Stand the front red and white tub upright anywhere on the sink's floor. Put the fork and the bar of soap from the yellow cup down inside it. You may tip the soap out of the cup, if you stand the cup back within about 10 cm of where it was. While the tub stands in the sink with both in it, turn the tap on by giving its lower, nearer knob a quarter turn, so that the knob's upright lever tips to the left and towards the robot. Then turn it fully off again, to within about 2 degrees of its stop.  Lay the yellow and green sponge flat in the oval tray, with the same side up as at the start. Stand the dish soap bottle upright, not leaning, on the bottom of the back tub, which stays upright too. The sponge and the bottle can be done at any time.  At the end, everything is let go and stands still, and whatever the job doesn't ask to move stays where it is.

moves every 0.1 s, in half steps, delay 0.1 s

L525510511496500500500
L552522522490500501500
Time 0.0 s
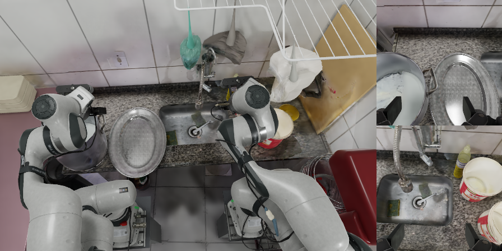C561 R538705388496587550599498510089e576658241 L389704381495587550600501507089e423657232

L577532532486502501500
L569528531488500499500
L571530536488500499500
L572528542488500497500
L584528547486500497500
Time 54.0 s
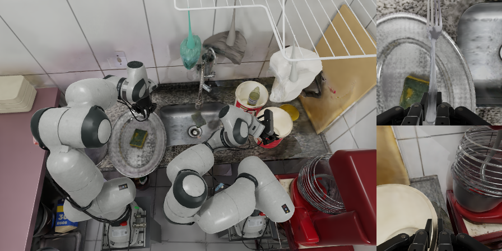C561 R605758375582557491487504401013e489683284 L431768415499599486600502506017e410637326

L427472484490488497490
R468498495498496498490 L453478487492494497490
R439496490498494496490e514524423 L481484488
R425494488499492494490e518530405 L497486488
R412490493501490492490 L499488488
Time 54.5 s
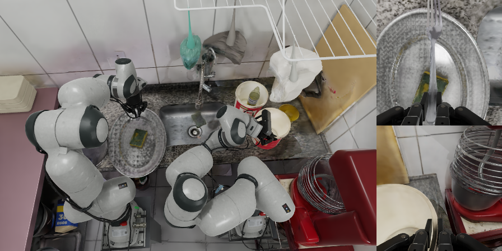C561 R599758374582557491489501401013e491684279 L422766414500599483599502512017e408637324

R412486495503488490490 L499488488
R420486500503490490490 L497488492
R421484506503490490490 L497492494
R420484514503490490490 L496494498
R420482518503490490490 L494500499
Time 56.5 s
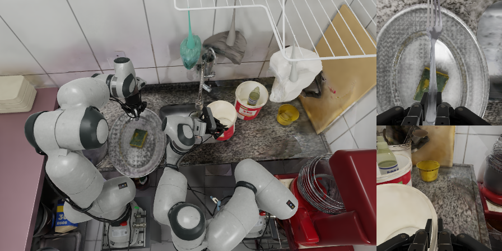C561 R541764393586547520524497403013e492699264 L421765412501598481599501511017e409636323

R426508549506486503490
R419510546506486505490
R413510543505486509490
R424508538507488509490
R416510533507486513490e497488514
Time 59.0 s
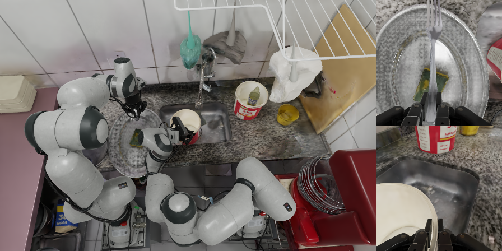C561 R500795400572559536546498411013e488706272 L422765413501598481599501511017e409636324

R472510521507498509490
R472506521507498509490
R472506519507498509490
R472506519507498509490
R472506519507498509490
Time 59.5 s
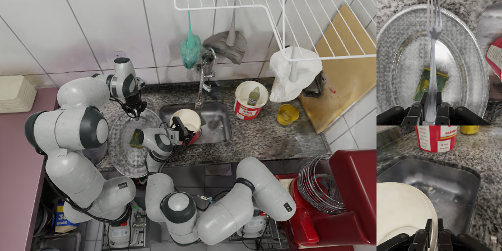C561 R500796401572559536546499411013e487707273 L422765413501598481599501511017e409636324

R476504516505498509527
R478504514505498509527
R483502510503498506527
R489496505502500504518
R496488502502500502509
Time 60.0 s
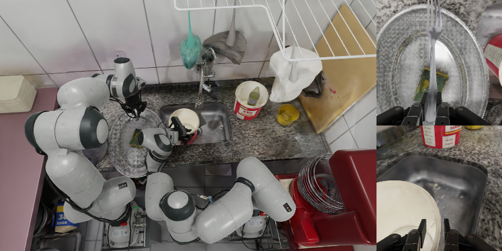C561 R497798403569561539547503412039e487707274 L422765413501598481599501511017e409636324

R500488498
R500488498
R502488496
R502490496
R503492494
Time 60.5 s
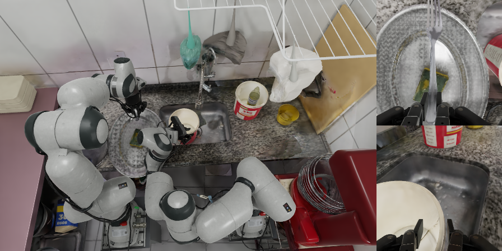C561 R496797404569561539547504412040e487706274 L422765413501598481599501511017e409636324

R505494492
R507496493
R505496494
R504496496
hold
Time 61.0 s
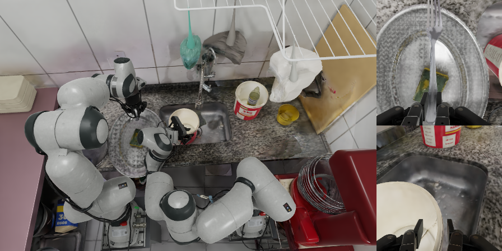C561 R496796403569561539546504411040e487706274 L422765413501598481599501511017e409636324

hold
hold
hold
hold
hold
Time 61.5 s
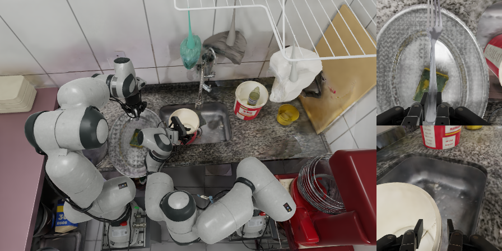C561 R497796403569561539547503412040e487705273 L422765413501598481599501511017e409636324

hold
R506464497
R515426494
R541418494498498498500
R565428491496498498500
R582448489496498498500
R591466496498496498500
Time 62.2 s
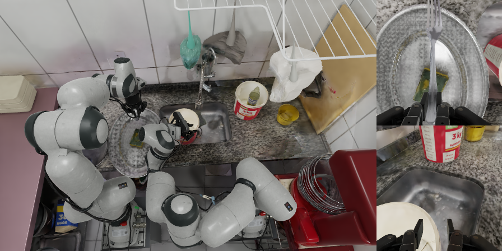C561 R504783404570560539547503412040e489701270 L422765413501598481599501511017e409636324

R594476504500494496500
R596480508502494496500
R572484508502494498500
R571488510502494498500
R573490510500494500500
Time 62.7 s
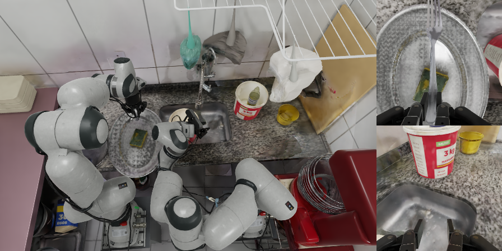C561 R521779405571557541549501413040e491698268 L422765413501598481599501511017e409636324

R575492510500494500500
R581496511500494500500e500500498
R585498511502494502500e498500504
R577502512502494502500
R583504513502494502495
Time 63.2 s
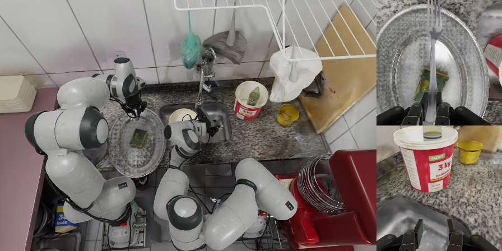C561 R536777407572555543551500414040e491697268 L422765413501598481599501511017e409636324

R585504513500496500495
R591504514
R595504514500496502500
R595504512
R595504510500496502500
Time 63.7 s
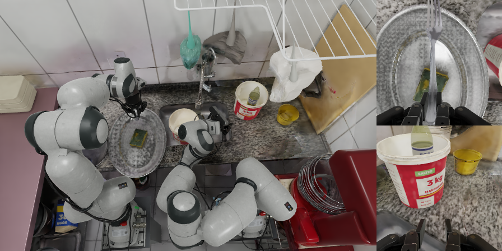C561 R554776408572553545553499415034e489696272 L422765413501598481599501511017e409636324

R572506508
R570506505
R572504506502498502500
R584502505e487484569
R570502505
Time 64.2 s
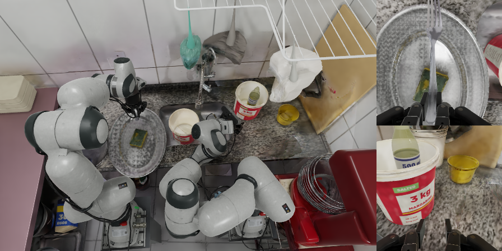C561 R569775409572553545554497416034e487692282 L422765413501598481599501511017e409636324

R574502504500500500495
R578502502500500500495
R588500501
R572500502
R574500500500502502500
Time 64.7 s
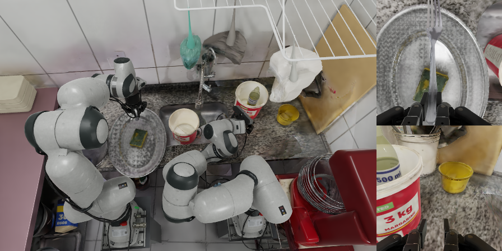C561 R584775409574551544554495416029e486689295 L422765413501598481599501511017e409636324

R576502500
R585500499498500500500
R570502499
R576502506
R577502514
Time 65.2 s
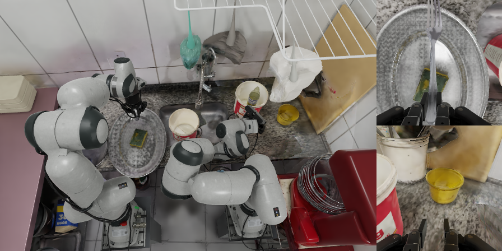C561 R599774408574551542553494415029e489684314 L422765413501598481599501511017e409636324

R581502517498500502500
R588502525
R589502536
R560502537500498504500e563472605
R556500544e565474593
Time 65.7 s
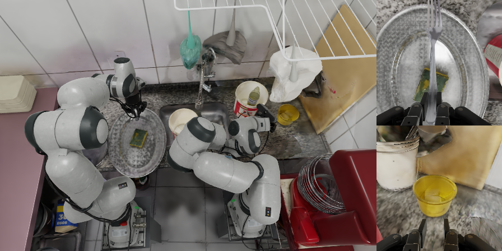C561 R614774410575552541552492415029e497679334 L422765413501598481599501511017e409636324

R551500548
R548502555500496504500
R552504558
R550502562500496504500
R548500561
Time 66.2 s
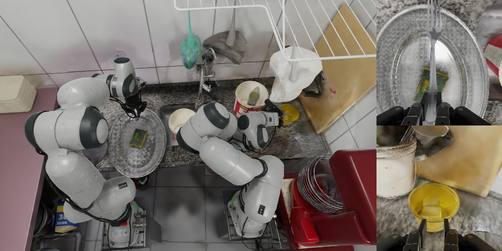C561 R623774417573555541553492416029e507676347 L422765413501598481599501511017e409636324

R533498550
R529498547502496502500
R523498545
R522498543
R519498534
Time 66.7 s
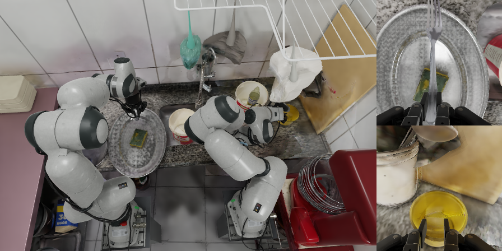C561 R629775424572556541554492416029e514674354 L422765413501598481599501511017e409636324

R517498532500496500500
R515500528
R515500530
R517500530
R517500530
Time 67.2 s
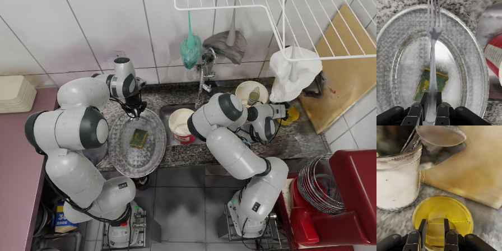C561 R631774427571556542555492417029e517674356 L422765413501598481599501511017e409636324

R515502528502498502500
R514502524
R510504517e509506513
R506504515e505508509
R505502513
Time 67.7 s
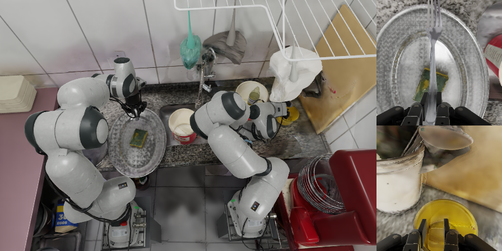C561 R632775430570558542556492418029e519674358 L422765413501598481599501511017e409636324

R507498509
R509498509
R509498509
R509498507
R508498505
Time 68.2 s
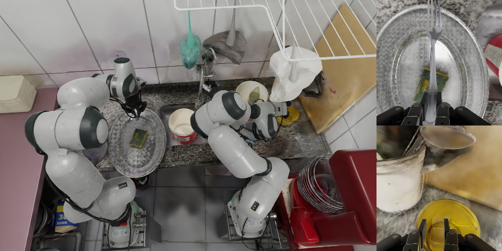C561 R632775430570558543556494417029e519674358 L422765413501598481599501511017e409636324

R506500503
hold
hold
hold
hold
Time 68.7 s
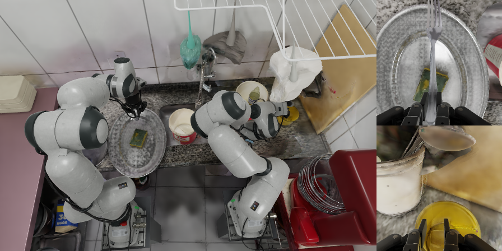C561 R633775431570557543556493417029e519675359 L422765413501598481599501511017e409636324

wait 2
R496500500
hold
R497506506500498504500
R497512512499496508500
R498518518501496512500
R502524522500496516500
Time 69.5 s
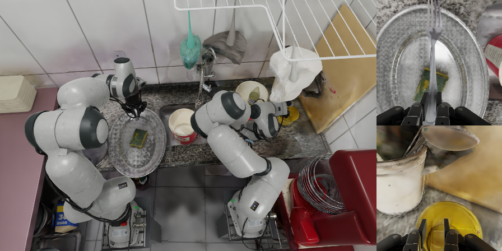C561 R633775432569557544557493418029e521675360 L422765413501598481599501511017e409636324

R503528526502496518500
R501528530502496518500
R498530536502496516500
R496530540502498516500
R494530542503498512500
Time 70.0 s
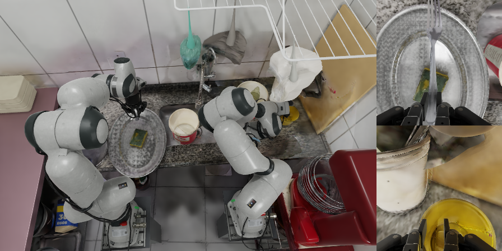C561 R634781436565562545559497419029e528674365 L422765413501598481599501511017e409636324

R494528538503498510500
R495530526501500508500
R497526512499500508500
R498522502497500506500
R500514502e508500503
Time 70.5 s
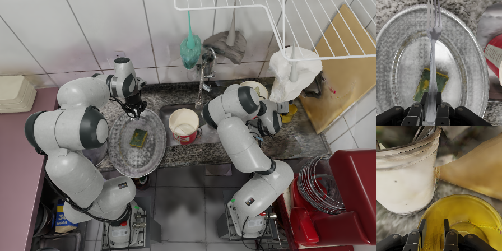C561 R634785440562563547560500420029e532675367 L422765413501598481599501511017e409636324

R499504506
R499500508500500502471
R503496506500502500471
R503496506500502500473
R506498503500502500483
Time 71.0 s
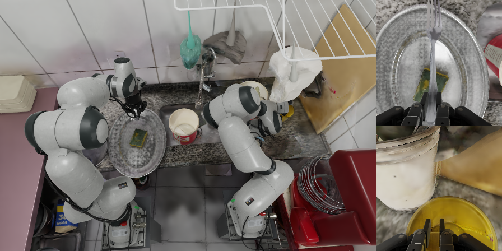C561 R633785441561564547560501420007e533675367 L422765413501598481599501511017e409636324

R504500500498502500493
R504502498
hold
hold
hold
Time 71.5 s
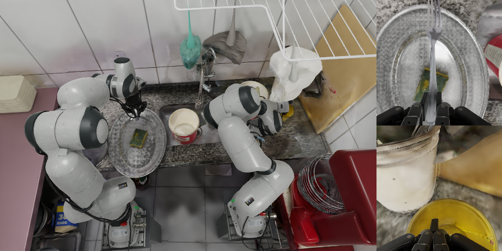C561 R634785441561564546560500420000e533675367 L422765413501598481599501511017e409636324

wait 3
R512486497
R525474495
R523476494
R515484494
R502492496
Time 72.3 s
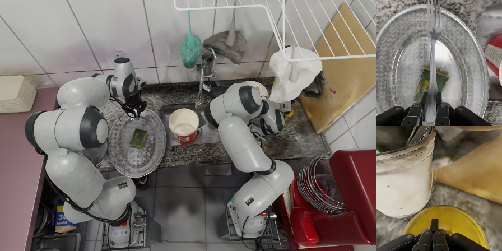C561 R638783440563563545559499419000e534675368 L422765413501598481599501511017e409636324

R494494499
R492494501
R492494501
R492494499
R494496497
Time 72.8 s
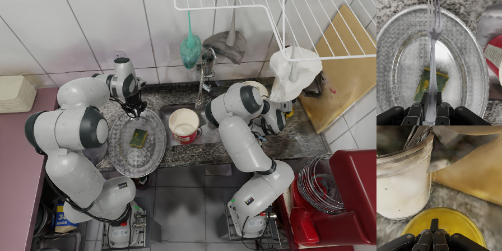C561 R638782441562563546559500419000e534674367 L422765413501598481599501511017e409636324

R494500495
R497502494
R497504494
R496504496
hold
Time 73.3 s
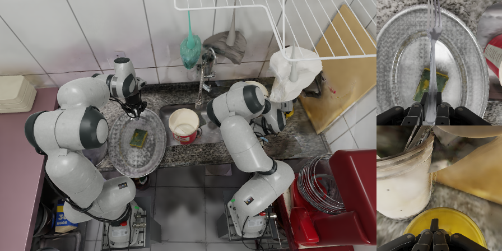C561 R637782440561564546559500420000e535672367 L422765413501598481599501511017e409636324

hold
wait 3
R497482492503502494500
R492468481505504490500
R491460471508508483514
R492458463509512475506
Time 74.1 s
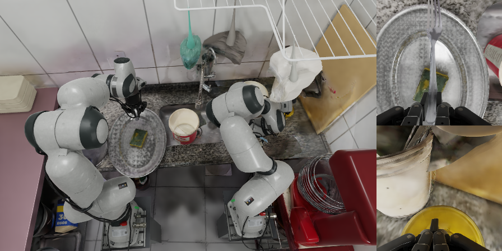C561 R636780439563563545558500419002e531674365 L422765413501598481599501511017e409636324

R496466459512514467511
R507472456512516459500
R517476458513520455513
R522476460515520453507
R521470470516518461512
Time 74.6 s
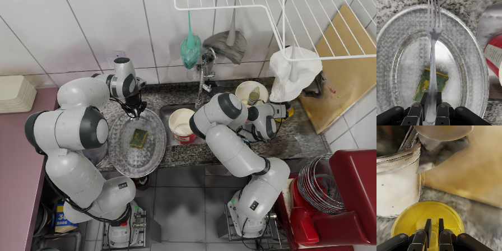C561 R634779429576551541550495413020e515685360 L422765413501598481599501511017e409636324

R518466478515514469506
R518466484514512477505
R516466486514512483500
R515468492511510489500
R509468493510508497500
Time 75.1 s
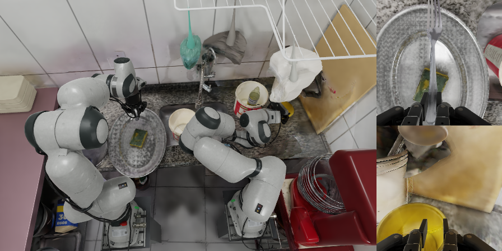C561 R635777424583541538544494410027e503699355 L422765413501598481599501511017e409636324

R503468492510506505500e497474492
R499470490509506513500
R493476491509504513500
R490482495507504513500
R492486499507502509500
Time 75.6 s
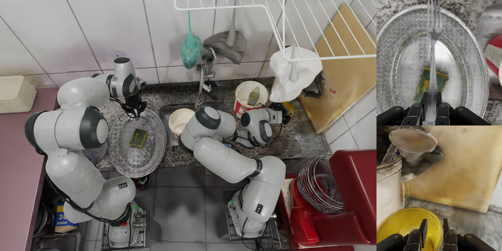C561 R636774422583543537542497409027e503696354 L422765413501598481599501511017e409636324

R496488504506502505500
R500488504
R504488504
R504490504
R502492502
